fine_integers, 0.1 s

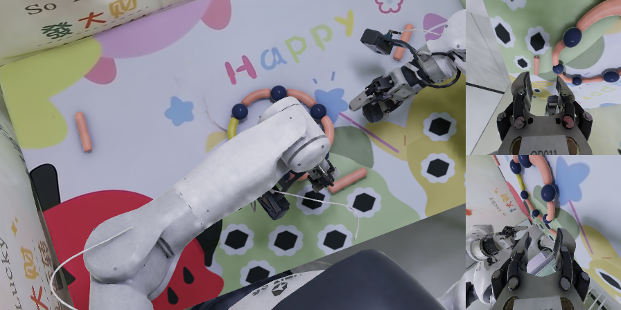R 388 -304 89, -6 82 -57, -23 -57 -79, 48. L 305 -175 100, -13 -23 -96, 95 25 -18, 48. Camera 136 64 1282, 21 -8 -97, -37 -93 0
38754,-30356,8932,-21750,2156,1970,4785,30492,-17475,9979,18549,24551,-4073,4818

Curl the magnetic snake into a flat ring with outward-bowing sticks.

done
